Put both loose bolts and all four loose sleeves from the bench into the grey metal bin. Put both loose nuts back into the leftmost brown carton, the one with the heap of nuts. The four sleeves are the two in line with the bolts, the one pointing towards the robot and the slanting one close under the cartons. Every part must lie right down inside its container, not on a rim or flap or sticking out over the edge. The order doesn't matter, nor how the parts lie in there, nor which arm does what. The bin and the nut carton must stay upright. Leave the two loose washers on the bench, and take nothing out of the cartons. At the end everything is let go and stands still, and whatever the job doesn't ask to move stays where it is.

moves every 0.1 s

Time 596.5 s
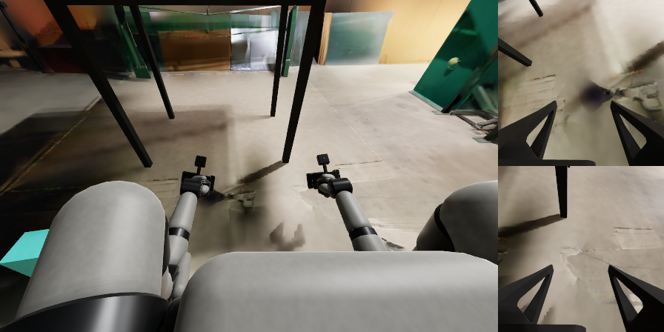C545 R585656386511565575598481502089e576603268 L445658383485567573597523499089e457603267

R500493500e500493500 L500493500e500493500
R501487499e500486500 L499485500e500486500
R502481499e500480500 L499479500e500480500
R501479499e500479500 L499478500e500479500
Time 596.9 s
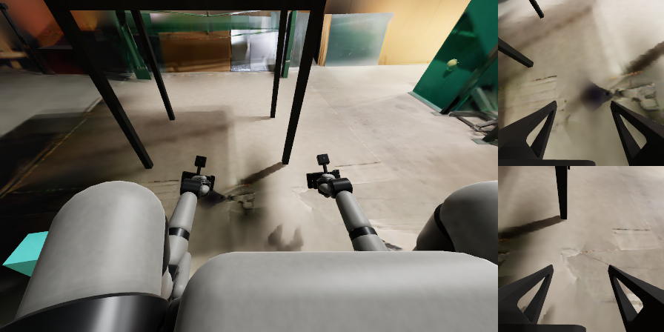C545 R582654387512565575598481501089e572602269 L442656385485567573597523499089e453601269

R501479499e500479500 L499477501e500478500
R501480499e500479500 L499477501e500478500
R501480499e500478500 L499477500e500478500
R501479499e500478500 L499477500e500478500
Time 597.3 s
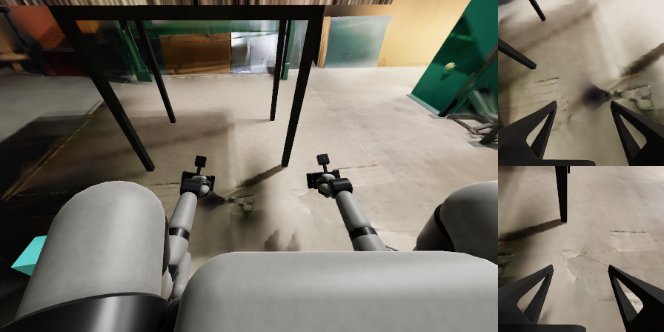C546 R582658378512565575598481501089e572605260 L443660377486567573597523498089e453605261

R501478499e500478499 L499477500e500478500
R501479499e500478500 L499477501e500478500
R501480499e500478500 L499477501e500478500
R500480499e500478500 L499478500e500478500
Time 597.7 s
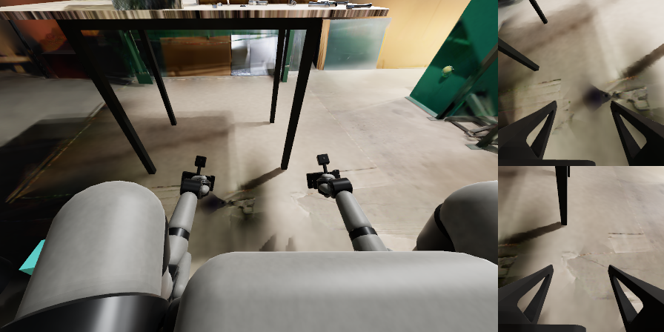C546 R581657384512565575598481501089e572605266 L442659382485567573597523499089e453605266

R501479499e500478500 L499478500e500478500
R501478499e501478499 L499478500e500478500
R501478499e500479500 L499478500e500478500
R501479499e500479500 L499478500e500478500
